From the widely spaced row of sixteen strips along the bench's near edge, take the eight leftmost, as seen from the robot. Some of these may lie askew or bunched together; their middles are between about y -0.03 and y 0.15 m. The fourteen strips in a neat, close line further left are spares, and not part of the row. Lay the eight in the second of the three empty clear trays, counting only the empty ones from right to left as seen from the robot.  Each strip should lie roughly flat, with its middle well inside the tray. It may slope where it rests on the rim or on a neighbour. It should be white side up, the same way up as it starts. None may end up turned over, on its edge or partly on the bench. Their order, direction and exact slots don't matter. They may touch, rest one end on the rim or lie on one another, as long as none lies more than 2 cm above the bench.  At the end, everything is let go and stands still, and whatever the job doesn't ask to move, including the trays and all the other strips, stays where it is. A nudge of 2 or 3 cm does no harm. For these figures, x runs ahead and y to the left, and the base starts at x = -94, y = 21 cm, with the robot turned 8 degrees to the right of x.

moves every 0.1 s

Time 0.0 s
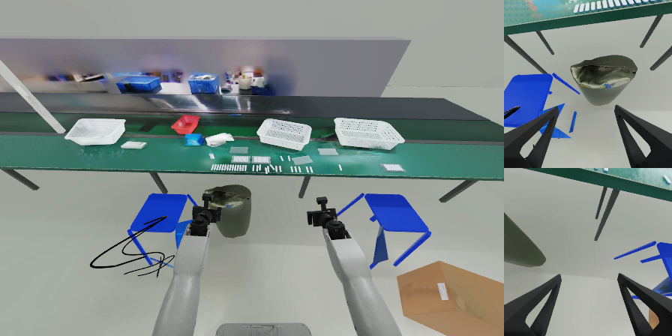C544 R587687361506563577599486504089e583652211 L446683364493561579599512500090e454653212 E500544

R500495500495500501460 L500494500 B500500502 E501499
R499489500491501501460 L500488500
R495480502490501501460 L500480501
R491474505490501502466 L500476501
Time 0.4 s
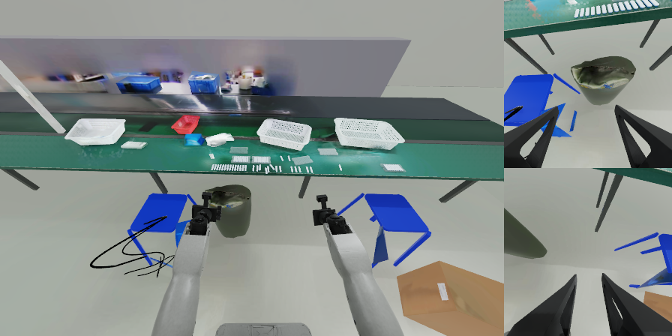C544 R587685359507573568599487504033e585652214 L446680363492561579599512500090e454652212 E500544

R486481496490501502482 L501475501
R485482500493500502495 L501481500
R484482494488500501500e628455539 L500479501
R486479489481502499500e630445556 L500477501
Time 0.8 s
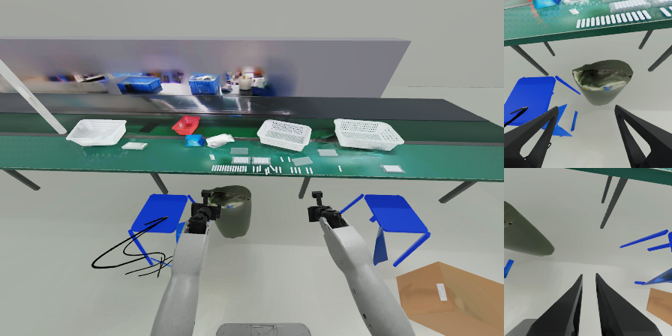C544 R580683360503577564600492505020e594650218 L447676363493561579599512500090e454653212 E500544

R479474485476502500500e622438571 L500474501
R469469480471502500500e607426579 L500470503
R466470474468499502500e598412579 L500471502
R476478472470500500500e612378593 L500479501
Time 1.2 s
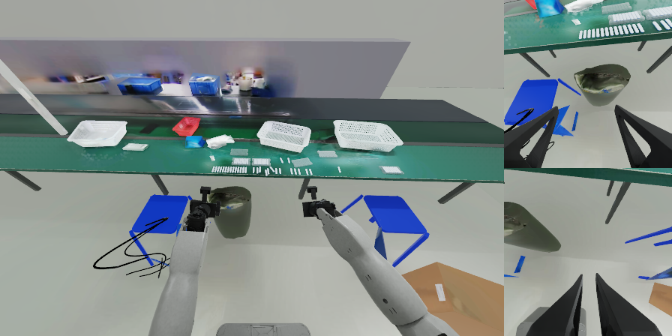C544 R570679363499583556600498506020e612643233 L446671366493561579599513499090e452653216 E500544

R488486473472503496500e623349613 L500487501
R493489470469505495500e617318642 L500485500
R494493464464508494500e601306655 L500477500e498497503
R494499457459510494500e584300662 L501470500e497506505
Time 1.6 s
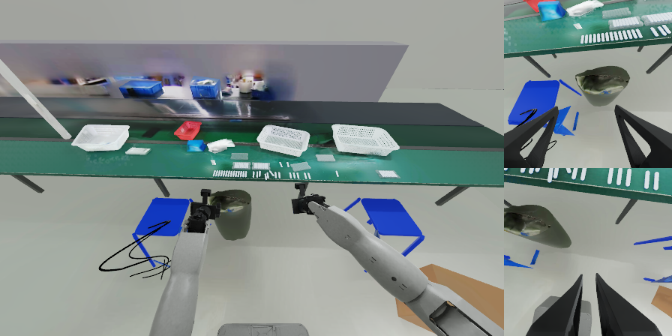C545 R555677361490585551599502515020e624634246 L446677362492561579599512500090e454654211 E500544

R496503451454512492500e568297666 L501468501e496516507
R499506448453512493500e559317651 L500468500e496516507
R515515451455514490500e551330639 L500478500e497516505
R530523453455517487500e544343627 L500487500e497516503
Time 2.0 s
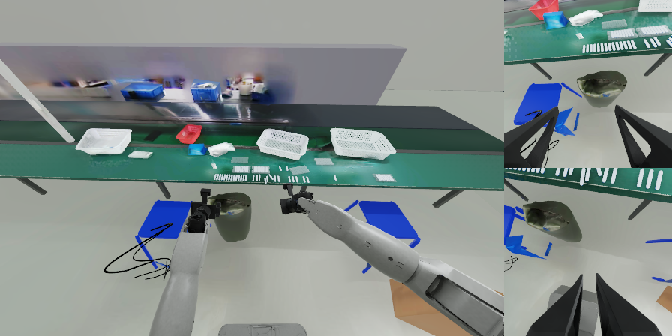C545 R542679360483589543598509520020e627627260 L447677365493561579599512499090e454656214 E500544

R530523453457516488500e537360613 L500487500e497513503
R539521456459517486500e530365601 L500490500e499503501
R547517460461518485500e523368590 L500494502
R553509467464520483500e516370580
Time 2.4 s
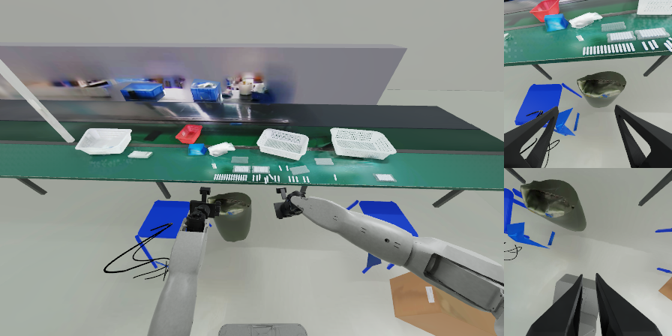C545 R536683353483594529597511520020e629615271 L447675364493561579599512499090e453654214 E500544

R545499471468518485500e509380570 L500489500
R546500478470519484500e502392561 L501485500
R533498480474516488500e495411550 L501479500
R530503484478514488500e489427539 L501485500
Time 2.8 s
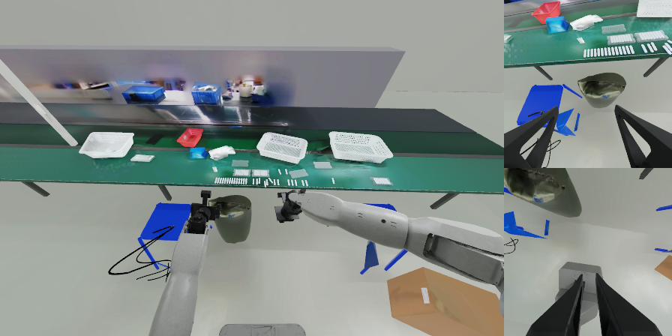C544 R538687347491599511599508510020e626602281 L443678365493560579599512499090e450652214 E500544

R523502492483512489500e484444530 L501490499
R509496501490508492500e480460521 L501493499
R484481504498503497500 L502485499
R465472497 L503476500
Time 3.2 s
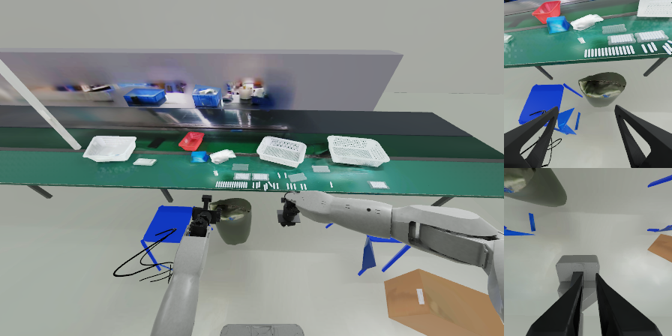C544 R541698348500600500600500500020e621600290 L443688365493561579599512499090e451654214 E500544

R471480492 L503479500
R471483490 L502477501
R470483488 L502476500
R477485491 L502480500
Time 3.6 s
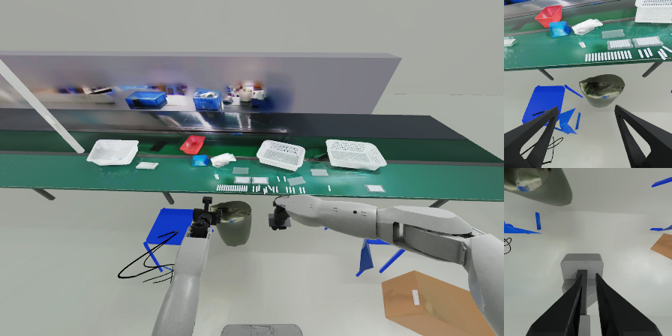C544 R531703342500600500600500500020e614604289 L443691364493561579599512499090e451654212 E500544

R473483492 L503478500
R469481491 L503476499
R464481489 L503470500
R462482487 L502468501
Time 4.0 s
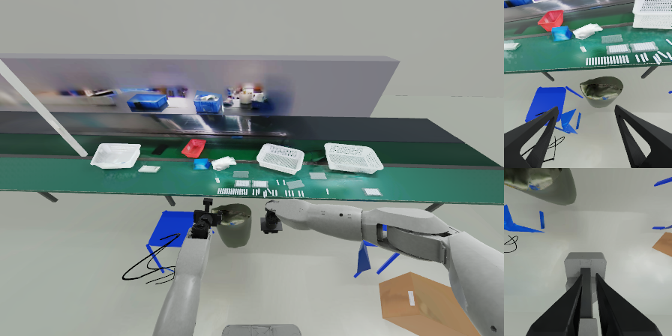C545 R519711337500600500600500498020e603611286 L440698362495561579599512497090e444658211 E500544

R463488488 L502469501
R467492488 L502470501
R478495491 L502478501
R481498492 L502482500
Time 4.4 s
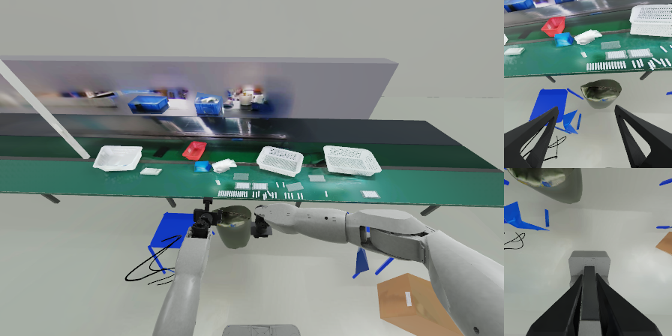C544 R511715335499600500600501501020e598614290 L444695362493561579599512499090e452657211 E500544

R484500493 L501483500
R484501493 L501484500
R483497493 L501486500
R484496495 L501490500
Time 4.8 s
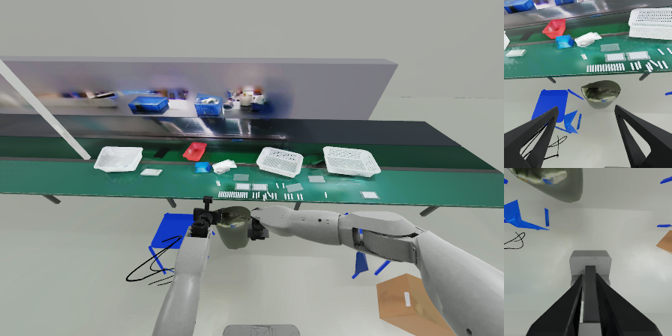C544 R508717334500600500600500499020e594615290 L446692364495561579599512497090e451656213 E500544

R488498496 L501493500
R489498496 L501493500
R489499496 L501492500
R488499495 L501492500
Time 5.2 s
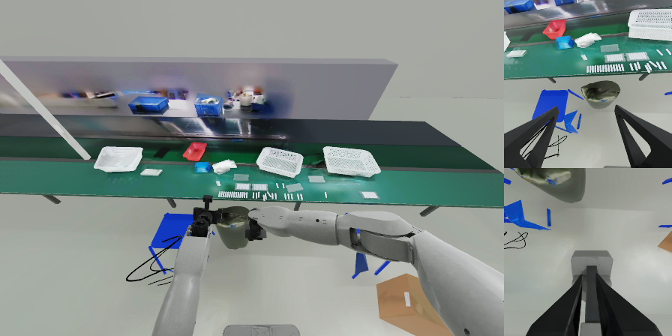C544 R505717334500600500600500499020e593615290 L446690364495561579599512497090e451656213 E500544

R489499495 L501493500
R491498495 L501493500
R494497497 L501496500
R496498499 L501497500
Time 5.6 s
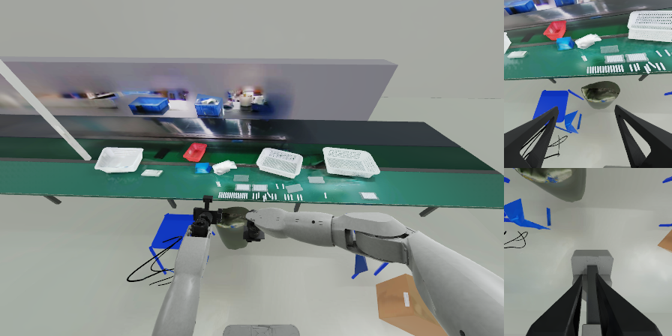C545 R502720333500600499600500499020e589617290 L444692363494561579599512498090e450657211 E500544

R497499499 L501498500
R497499498 L501498500
R497499499 L501498500
R498499498 L501498500
R498499499
hold
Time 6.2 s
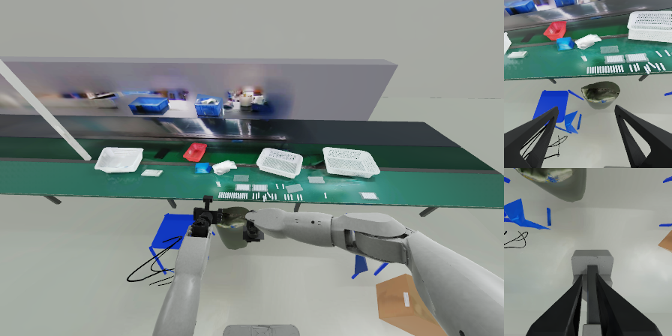C545 R501720332500600499600500499020e588617290 L445692363494561579599512498090e450657211 E500544

hold
hold
R501498500
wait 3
R500498500
R500498500
R500498500 B505499500
R500498500 B510499500
R500498500 B515499500
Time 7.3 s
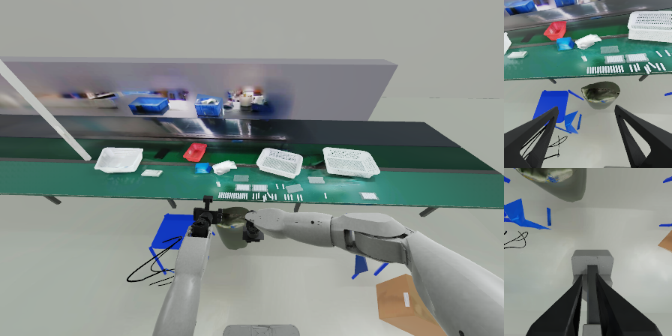C545 R501720332500600499600500499020e588618290 L445692363494561579599512498090e450657212 E500544

R500498500 B518498500
R500498500 B520498500
R500498500 L500498500 B520497500
R500498500 B520497500
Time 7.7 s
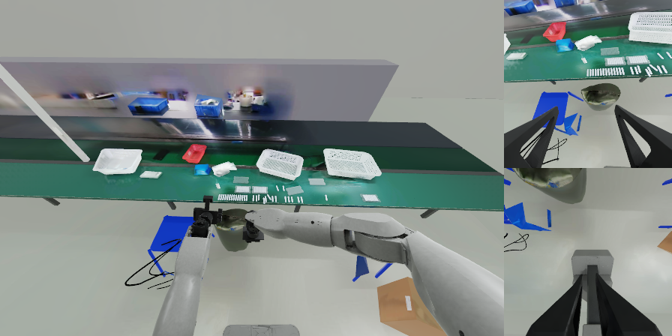C545 R499723336500600499600500500020e586620294 L442695367494561579599512499090e449660215 E500544

R500498500 L500498500 B520497500
R500498500 B520497500
R500498501 B520497500
R500498501 B520497500
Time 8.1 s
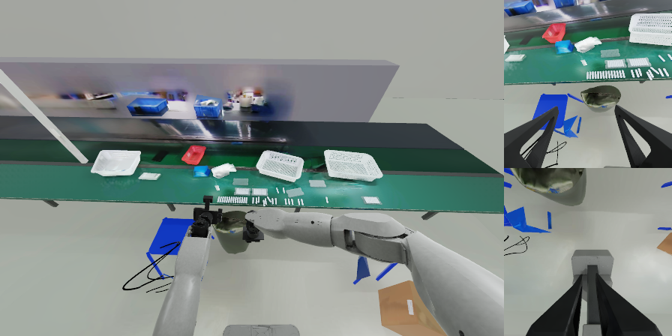C544 R504716339500600499600500500020e591614298 L447688370493561579599512499090e454654218 E500544

R500498500 B520497500
R500498500 L500498500 B520497500
R500498500 B520497500
R500498500 B520497500
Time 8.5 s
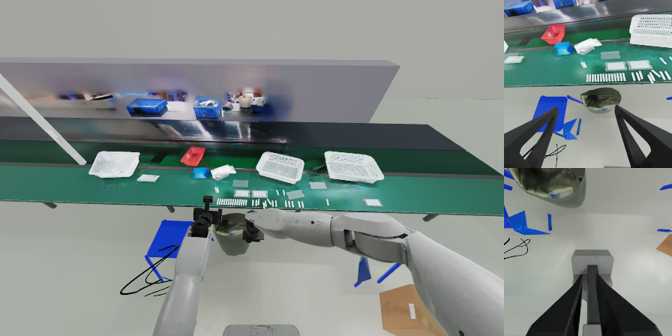C545 R502720333500600499600500500020e589617291 L446692364494561579599512499090e452657212 E500544

R500498500 B520497500
R500498500 B520497500
R500498500 B520497500
R500498500 B520497500
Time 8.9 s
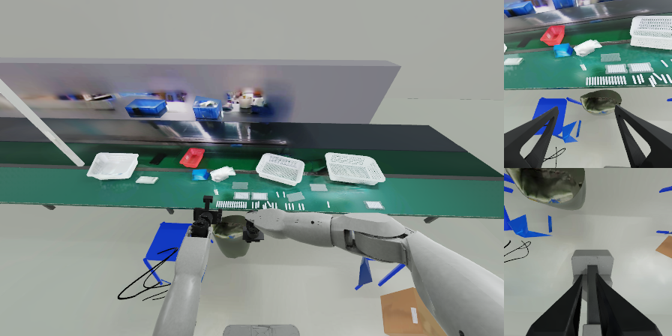C544 R501721331500600499600500500020e588619290 L444693362493561579599512499090e451659210 E500544

R500498500 B520497500
B520497500
R500498500 B520497500
R500498500 B520497500
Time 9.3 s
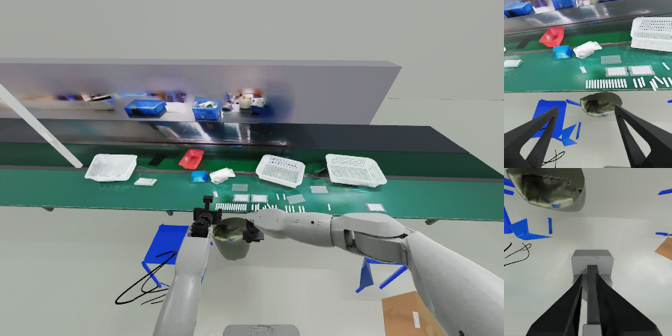C545 R499722332500600499600500500020e587619291 L442694363493561579599512499090e450659211 E500544

R500498500 B520497500
R499498500 B520497500
R500498500 B520497500
B520497500
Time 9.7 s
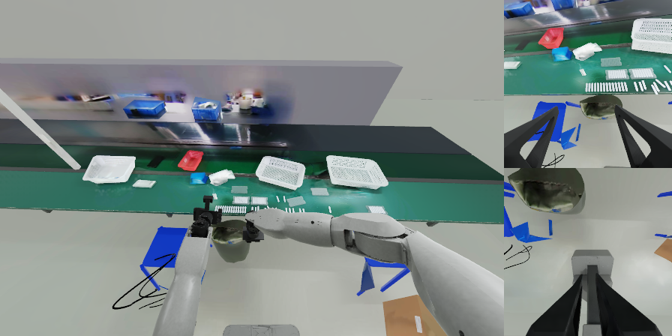C545 R504720332500600499600500500020e591618290 L447692362493561579599512499090e454657211 E500544

R500498500 B520497500
R499498500 B520497500
R500498500 B520497500
L500498500 B520497500
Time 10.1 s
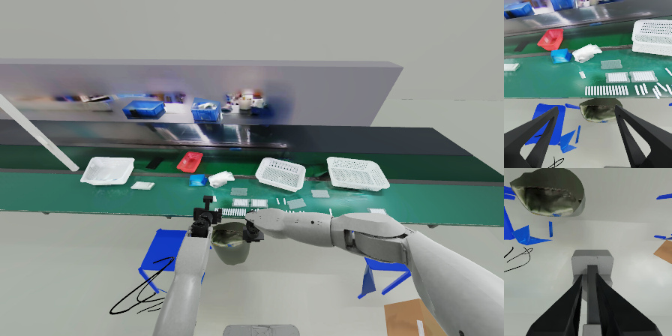C545 R504719335500600499600500500020e591617293 L447691365493561579599512499090e454656213 E500544

B520497500
B520497500
B520497500
R500498500 B520497500
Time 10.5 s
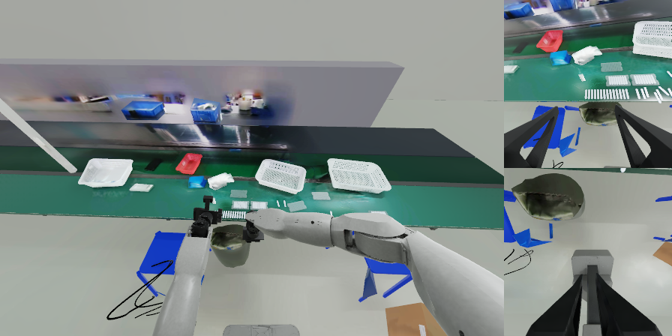C545 R509719332500600499600500500020e596616291 L452690363493561579599512499090e459656211 E500544

R500498501 B520497500
R500498500 B520497500
B520497500
B520497500
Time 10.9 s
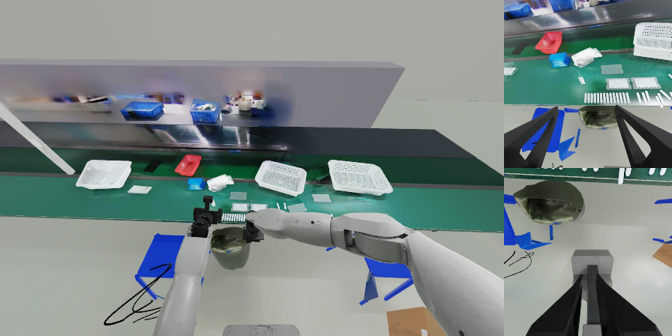C545 R503718333500600499600500499020e590616291 L446690365494561579599512498090e451655213 E500544

R500498501 B520497500
L500498500 B520497500
B520497500
R500498500 B520497500
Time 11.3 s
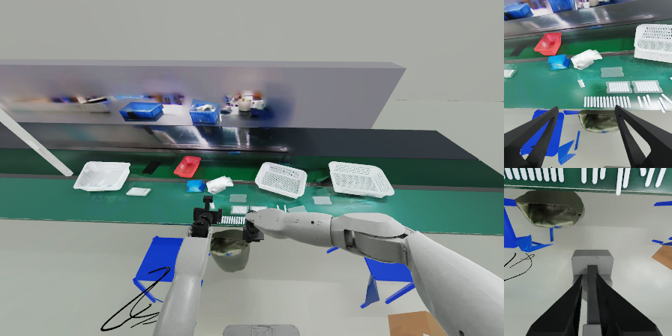C545 R499717333500600499600500500020e586615291 L442689364493561579599512499090e449654212 E500544

B520497500
B520497500
B520496500
L500498500 B520496500
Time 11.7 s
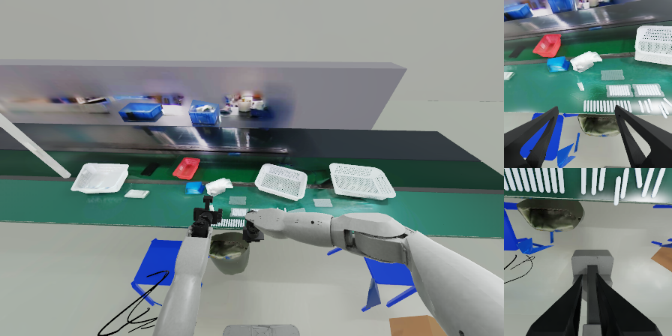C544 R502713331500600499600500501020e589611291 L445685361492561579599512500090e453651210 E500544

B520497500
B520497500
B520497500
L499498501 B520497500
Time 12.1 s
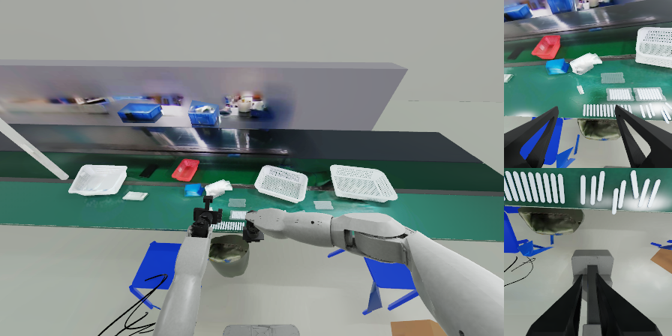C545 R498717330500600499600500500020e585615288 L441689360493561579599512499090e448655209 E500544

R500498500 B520497500
L500498500 B520497500
L500498500 B520497500
L500498501 B520497500
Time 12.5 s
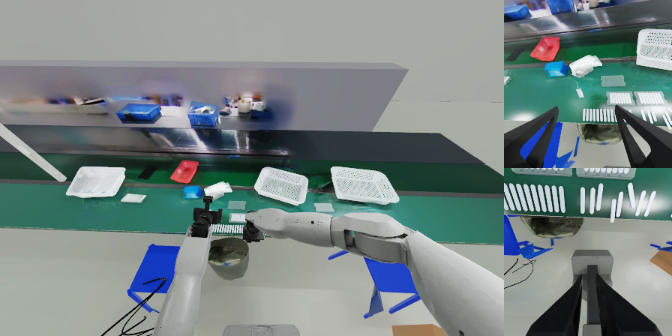C544 R501714335500600499600500501020e589611294 L444686365493561579599512500090e452651214 E500544

L500498500 B520497500
L500498500 B520497500
R499498500 L500498500 B520497500
L500498500 B520497500
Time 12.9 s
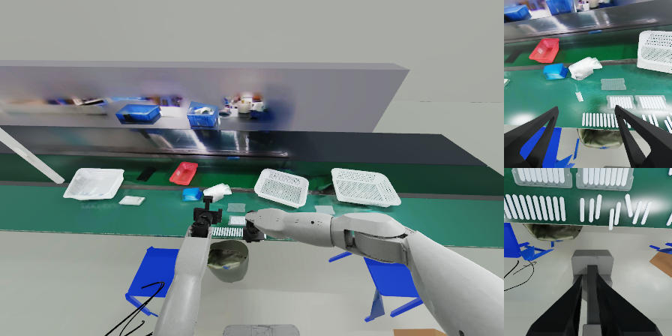C544 R504718333500600499600500500020e591615292 L447690364493561579599512499090e454655212 E500544

L500498501 B520497500
B520497500
L500498500 B520497500
B520497500
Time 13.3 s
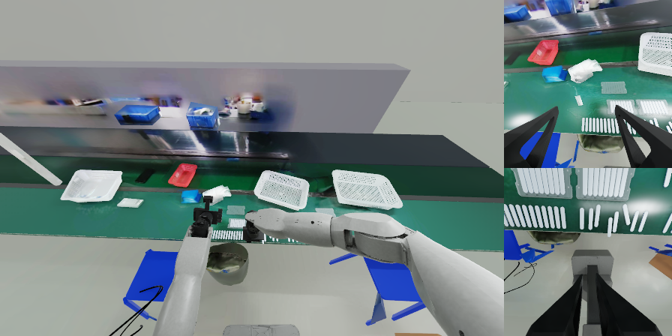C544 R501717335500600499600500500020e588615293 L444689365493561579599512499090e450654213 E500544

B520497500
L500498500 B520497500
L500498500 B520497500
L500498500 B520497500
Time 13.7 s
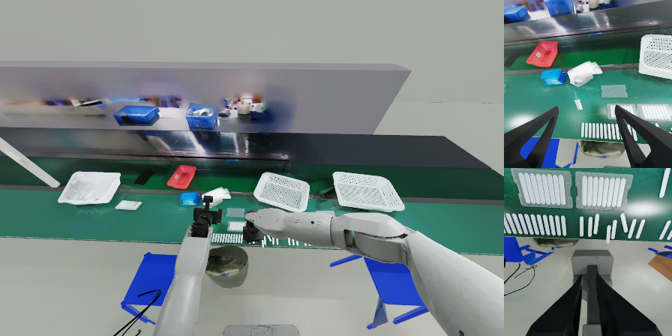C544 R499719332500600499600500500020e586617290 L442691363493561579599512499090e449657211 E500544

L500498500 B520497500
L500498500 B520497500
L500498500 B520497500
L500498500 B520497500
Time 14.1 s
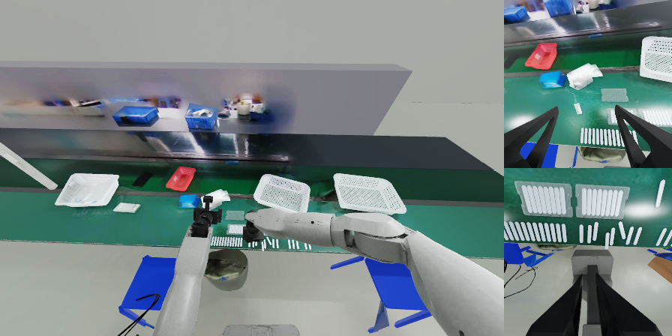C545 R501717333500600499600500500020e589614291 L444689363493561579599512499090e451654211 E500544

L500498500 B520497500
L500498500 B520497500
L500498500 B520497500
L500498500 B515497500
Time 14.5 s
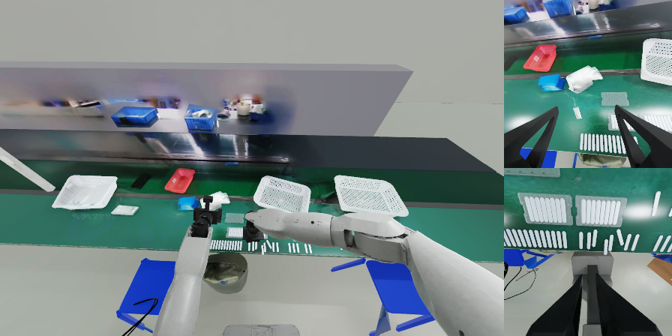C544 R503716335500600499600500500020e590613293 L446688366493561579599512499090e453653214 E500544

B510497500
B505498500
hold
hold
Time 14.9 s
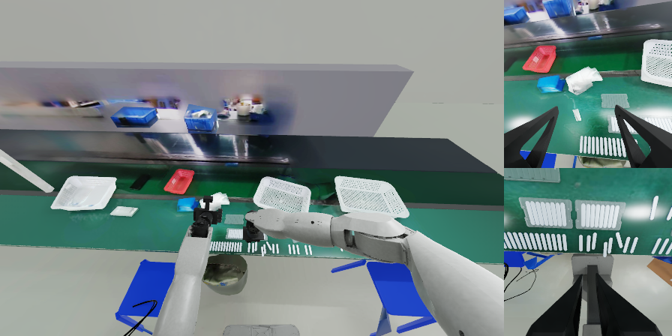C544 R498715331500600499600500499020e584613288 L441687362494561579599512498090e446652210 E500544

hold
R498492501
R496486502
R488499506
R480512512500501499500 L499497500
R479527507500502500500e463524481 L500498500
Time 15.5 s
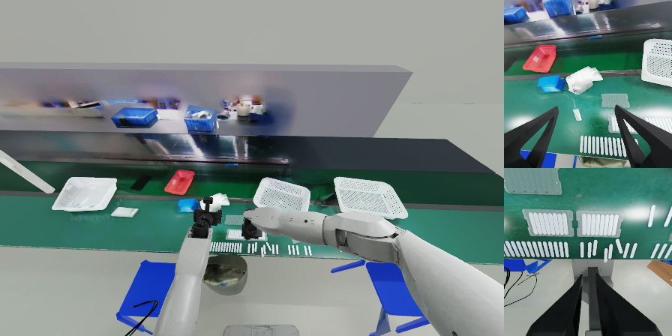C545 R494720340501600501600499499020e578616292 L440691364493561579599512500090e447653212 E500544

R483534496e468533472
R492542488497502501500e473532469
R503546486497502499500
R502537490
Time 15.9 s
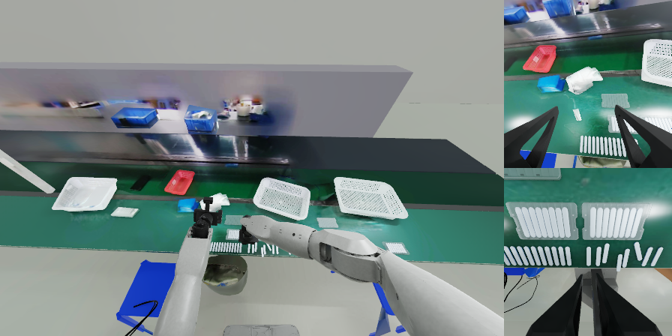C545 R491733337500600499600500497020e568625283 L440691364493561579599512500090e448653212 E500544

R498523498e479513483
R494514502e479511485
R493514495 L500498500
R496517489
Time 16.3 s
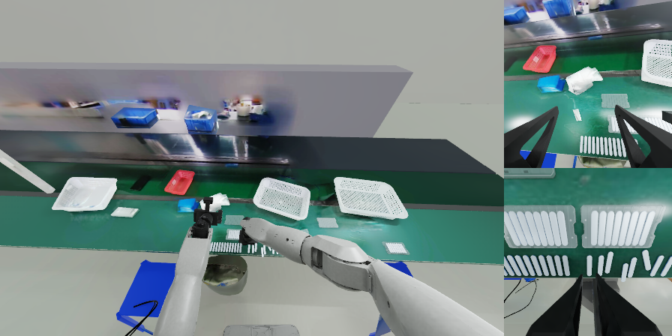C545 R491741339499600500600501496020e561629279 L440691364493561579599512500090e448653212 E500544

R499513494
R500505498 L500498500
R499503499 L500498500
R499505499 L500498500
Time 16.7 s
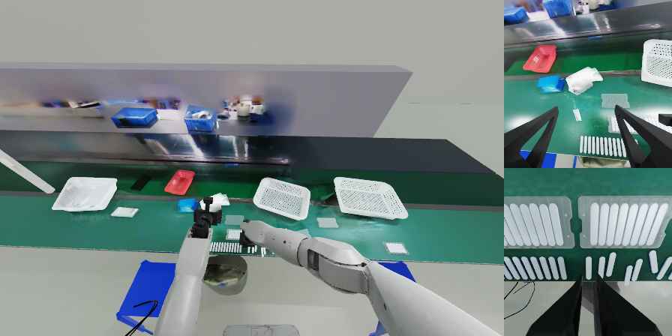C545 R491745338500600499600500496020e558630278 L440691364493561579599512500090e448653212 E500544

R499506500 L500498501
R497507498 L500498500
R497506497
R498503496
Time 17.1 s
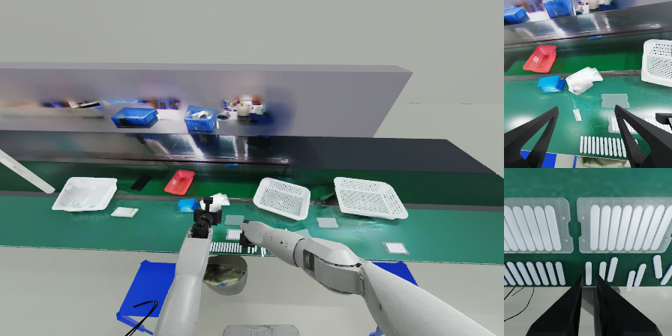C545 R491747338500600500600500496020e555630278 L440691364493561579599512500090e448653212 E500544

R498501496 L500498501
R499500498 L500498501
hold
R499499498
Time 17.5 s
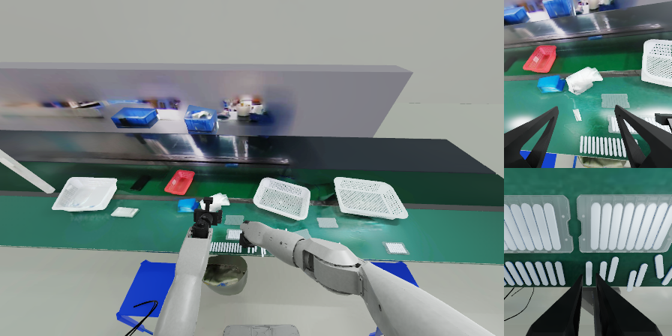C545 R491747338500600500600500496020e555630277 L440691364493561579599512500090e448653212 E500544

R499499498
R499499498
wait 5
R500498500
R500501500500501500500
R500504499
